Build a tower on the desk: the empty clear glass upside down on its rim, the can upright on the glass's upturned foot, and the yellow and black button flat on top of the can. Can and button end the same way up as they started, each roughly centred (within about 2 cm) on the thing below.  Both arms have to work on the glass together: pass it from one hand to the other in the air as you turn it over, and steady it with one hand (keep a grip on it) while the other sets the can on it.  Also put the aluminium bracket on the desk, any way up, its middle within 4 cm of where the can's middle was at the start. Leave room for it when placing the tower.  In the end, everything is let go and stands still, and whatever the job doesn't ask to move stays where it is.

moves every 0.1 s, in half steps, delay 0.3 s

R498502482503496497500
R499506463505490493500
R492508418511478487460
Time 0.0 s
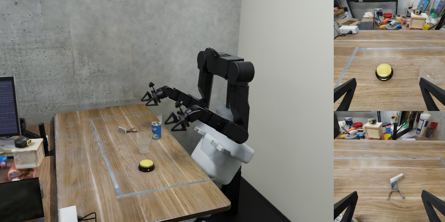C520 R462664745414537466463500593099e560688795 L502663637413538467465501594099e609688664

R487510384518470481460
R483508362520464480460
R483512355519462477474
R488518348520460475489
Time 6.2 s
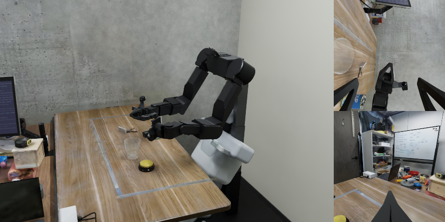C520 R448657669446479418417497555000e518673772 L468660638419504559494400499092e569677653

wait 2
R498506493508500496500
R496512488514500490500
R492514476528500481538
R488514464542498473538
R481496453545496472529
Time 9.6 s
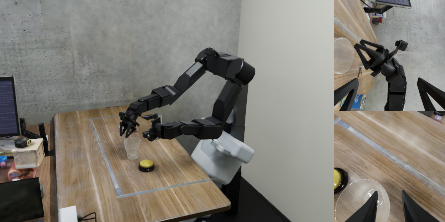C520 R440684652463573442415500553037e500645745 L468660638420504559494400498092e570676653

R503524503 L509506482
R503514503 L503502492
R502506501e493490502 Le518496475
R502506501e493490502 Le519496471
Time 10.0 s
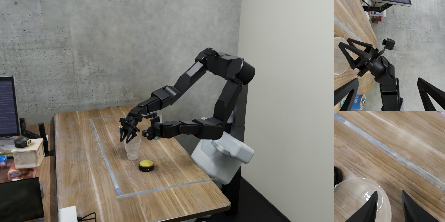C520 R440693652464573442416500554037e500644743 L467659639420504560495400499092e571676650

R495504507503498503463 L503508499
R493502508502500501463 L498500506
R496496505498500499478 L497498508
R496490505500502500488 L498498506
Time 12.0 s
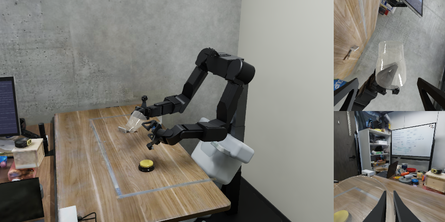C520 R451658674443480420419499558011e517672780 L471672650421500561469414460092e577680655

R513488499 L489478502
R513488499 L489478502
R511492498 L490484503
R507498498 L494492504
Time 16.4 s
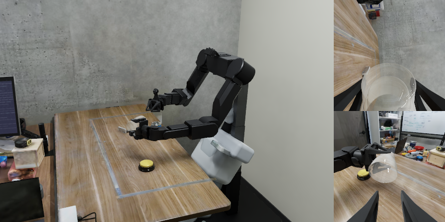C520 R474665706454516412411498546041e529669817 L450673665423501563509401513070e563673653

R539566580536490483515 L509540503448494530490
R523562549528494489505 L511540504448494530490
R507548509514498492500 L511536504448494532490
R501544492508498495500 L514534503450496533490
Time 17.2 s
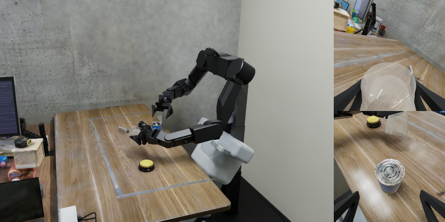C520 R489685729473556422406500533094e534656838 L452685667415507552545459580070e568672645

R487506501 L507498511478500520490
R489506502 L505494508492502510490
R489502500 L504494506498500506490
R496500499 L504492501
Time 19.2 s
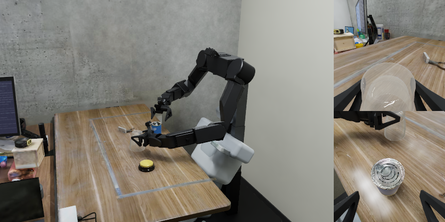C520 R486689726471557423406499534094e532659834 L454691669412503547547499588070e570671641

R486528474 L492508504
R493518485 L493506502
R496506494 L493506502
R498502495 L493506502
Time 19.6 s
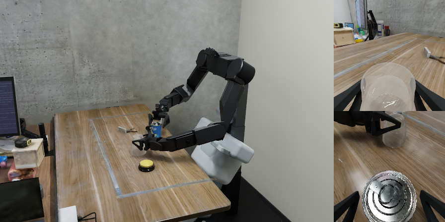C520 R483696716471557423406499534094e529665824 L455696668412505547547498588070e570671641

R501498496498498499460 L493508502
R501498496498498499460 L495506502
R498478495498500499460 L498506506
R496460494498500499460 L498506506
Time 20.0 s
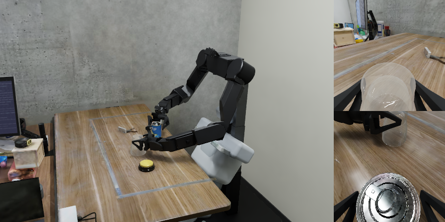C520 R482698715472557423406499534087e528666822 L455696668412505547547498588070e570671641

R487426472497492501460 L500506506
R478394449494484504460 L500506506
R458364416490478509490 L502506505
R456366399489472507490 L502506505
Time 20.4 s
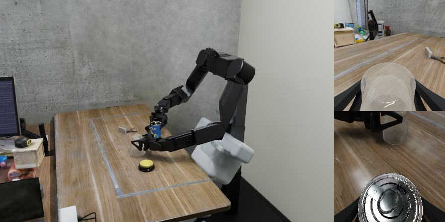C520 R483697715474561425406501533065e526665821 L454696668412505547547498588070e569671641

R451384395492472504490 L501506503
R444402403497474503490 L501504503
R439430399497474501490 L501504503
R434448390496476500490e428442378 L501504503
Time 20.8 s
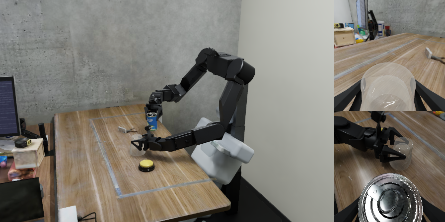C520 R476676700486558420401500517065e512659809 L454696668412505547547498588070e569671642

R433480386497478497490e442440368
R434506388500480496490
R442520421503488497490
R452520450504496495490
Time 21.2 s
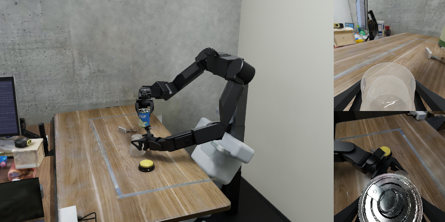C520 R467663678503556417400498495065e496648788 L454696668412505547547498588070e569671642

R475512480
R481504499
R496490499
R500484496
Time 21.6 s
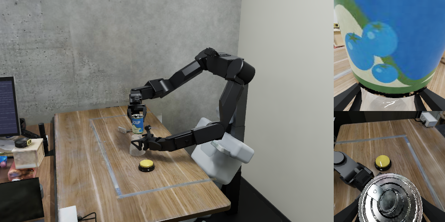C520 R459667664512557419401500485065e490638768 L454696668412505547547498588070e569670642

R499484497
R501484498
R499486497
R499486497
R499488497
R498490499
R500494500
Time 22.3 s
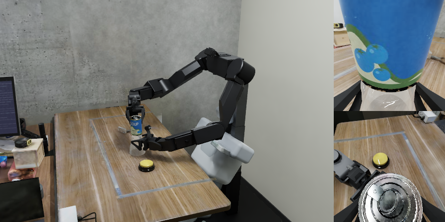C520 R457668664512558419401501486065e489637767 L453696668412505547547498588070e569670642

hold
hold
hold
hold
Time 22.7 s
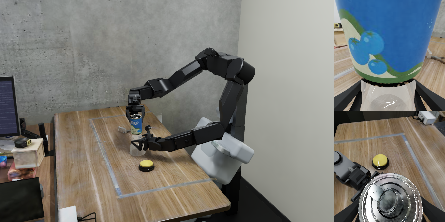C520 R457667663512557419401500486065e489636767 L453696668412505547547498588070e569670642

R500506500
R500510500
R501518503
R500526504
R500528506
R502528507
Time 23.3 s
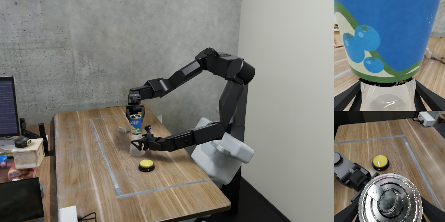C520 R457666663512556418401499485065e489636767 L453696668412505547547498588070e569670642

R502528507
R502528505
R502532505
R504534506
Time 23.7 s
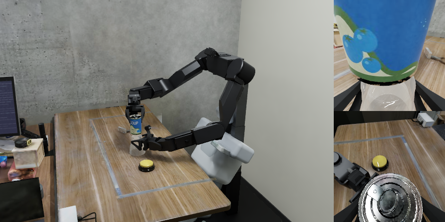C520 R457666663511556418401499485065e489636767 L453696668412505547547498588070e569670642

R507532505
R507532505
R507530505503500497526
R507530505503500497526
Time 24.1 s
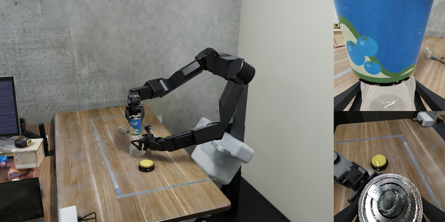C520 R456667663511556418401498486065e489636767 L453696668412505547547498588070e569670642

R504516523503500497523
R501506543506500496505
R497478567501502496500 L508498495500500500531
R485476593505506498500 L516500491500500500531
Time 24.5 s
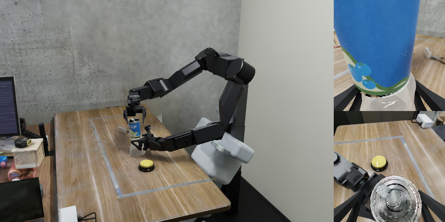C520 R457667663511555417401498485087e489636768 L453696669412506547547498588070e569670642

R480500608510514497500 L542490473499500502527
R475522608512520496500 L571486458500500504507
R475556614518530492500 L590488422494494498500
R466578622525538490500 L589486403491488490500
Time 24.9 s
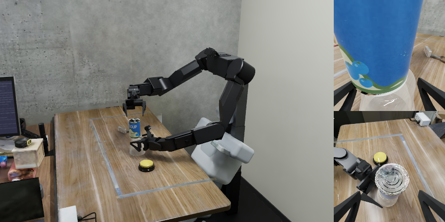C520 R454660676509557418401499488089e489637779 L455697669412507548548497588095e571671641

R469584625525538490500 L576472387487482483500
R468582622523540489500e542540571 L564472379484478475500
R466580622525540490507e541536562 L559470368480476473500
R467582620523542489507 L562476367479476469500
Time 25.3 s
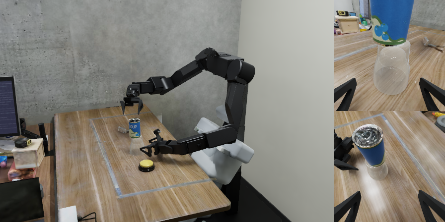C520 R445667698493567426401503512089e493641795 L471701656412519543543494590099e586673635

R464582625525542490500 L547484383483480472500e540482472
R465582630525542490500 L530488400485482477500e518484479
R469588608522536491500 L499494440491488490500
R472594588521530491500 L479500471494496498500
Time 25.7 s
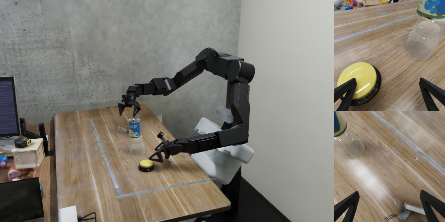C520 R436679721476578443409503542095e498645806 L482702630415547524525496597099e598670627

R480590554514520490500 L479498482
R490584526510510491500 L481482489
R503564510507504492500 L487482500498500506500
R510544502505500491500 L489482502
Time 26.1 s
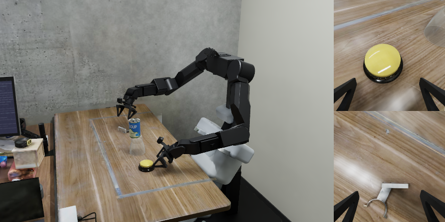C520 R427690739466585459422499562095e501646811 L485707620420558516518498598099e599668625

R509526505504500495500 L488478504498502506500
R507524509 L489478502498502506500
R509522505 L489478502498500506500
R509522505 L489480500
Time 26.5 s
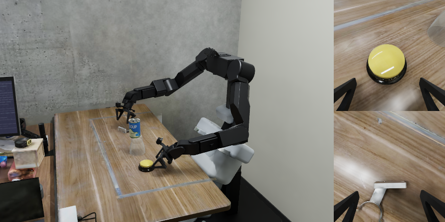C520 R426697741468587462423500564095e501647809 L484707620420558515517498599099e598668625

R507518505 L492484504
R505512504 L495488502
R504510501 L497492501
R504508501
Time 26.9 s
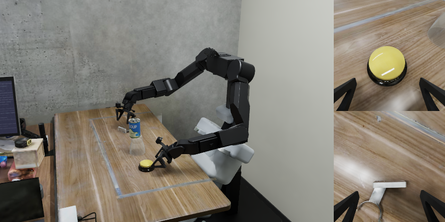C520 R426698741468587463423500564095e501647809 L483706620420557515517499599099e597668625

R504506501
R504504501
R504506501
hold
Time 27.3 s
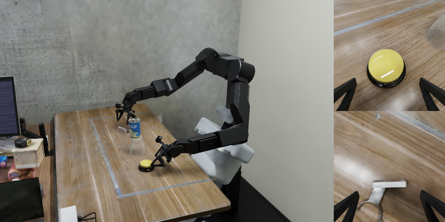C520 R426698742468587463424499564095e501647809 L483705620419557515518499598099e597668625

hold
hold
hold
R495510496 L489506500
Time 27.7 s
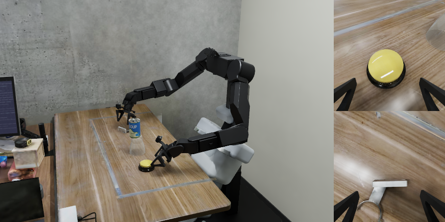C520 R426699742469588463424500564095e501647809 L483705620419557515518499598099e597668625

R492522493 L478512501
R486542486 L457522501501500503500
R477550481503498499500 L446538501
R478540485 L458544504
R472514490 L475538504502498494500
R475494497 L492530497
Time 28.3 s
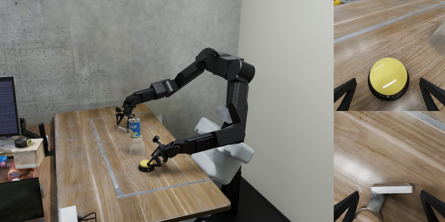C520 R426707740469588463423500563095e500648806 L476705620417553514517501598099e592668626

R481490499 L501522496
R484486496 L501512498
R485482494 L499508497
R486478493499500504460 L498508499501500498460
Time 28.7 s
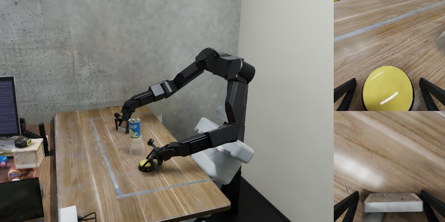C520 R424714738471589464423500564095e498648800 L471710621417554514517500599099e585667627

R484478492499500504460 L500508500501500498460
R488460491499500504460 L501490503501500498460
R493448491499500504460 L501472503500500496460
R524434475494496504460 L495430513500500500460
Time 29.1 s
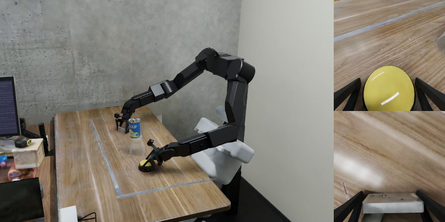C520 R424714738471589464423500564076e498648800 L471710621417554514517500599080e585667627

R550430467495494502460 L491392520500500504460
R592452453495488502490 L482364536499500508490
R623480437496486500490 L479360546497500508490
R640492426496482500490 L475358561500502506490
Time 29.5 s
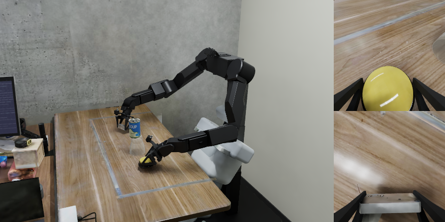C520 R426705735470589465423499563071e499649801 L470702623419558514516499599076e584667627

R636490425495482502490 L470352564501504509490
R631498427495482502490e550558491 L466340558500502513490
R638510421496482500490e553560479 L470344553498500510490
R620524435495488496490 L465378572499502508490
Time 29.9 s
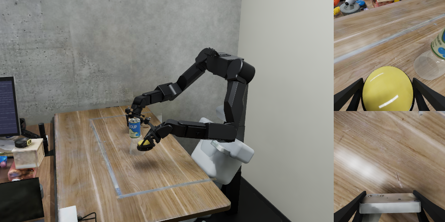C520 R446701725472589464419499559071e506656805 L468680631421559512515499599076e582667629

R587522455496488499490 L459406589501502509490
R546516481 L453460615
R524512492 L450492631
R511506500 L460514609
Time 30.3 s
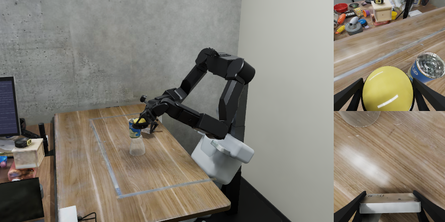C520 R468704712475588461414498551071e514665803 L461654641418556511513500599076e570665633

R511504500 L469516578
R511504500 L484518526e487504525
R511504500 L492514504e496502511
R511504500 L496510499
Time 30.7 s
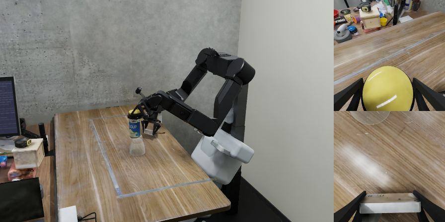C520 R471706711475588460413498550071e516667802 L453652664417554513515500599076e559667645

R511504500 L499510497
R509502499 L499510497
R504500500 L499510497
L499510497
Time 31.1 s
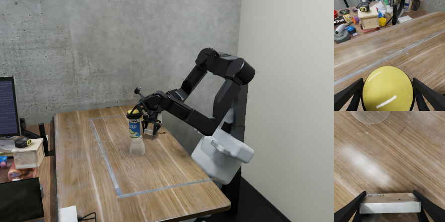C520 R472706711476588460413499550071e516667802 L451653666417554512514500599076e558667647

L501508498
L501506498
hold
hold
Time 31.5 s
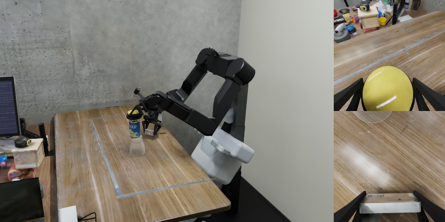C520 R472706711476588459413499549071e516667802 L451653666417555512514500599076e558667647

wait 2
R501506503 L502504501
R505512504 L502508501
R505524508 L502512501
R507534511 L502516501
R504536512 L504518500
R501536515 L506518502
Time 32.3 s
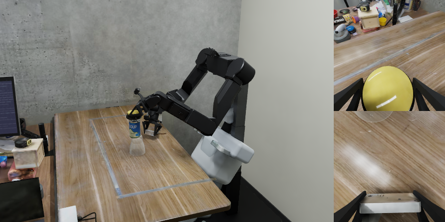C520 R473707710476588458413500549071e517668802 L451653666417554512514500599076e558667647

R498526512 L504514500
R496516511 L502512501
R497512509 L503514499
R497512509 L504518500
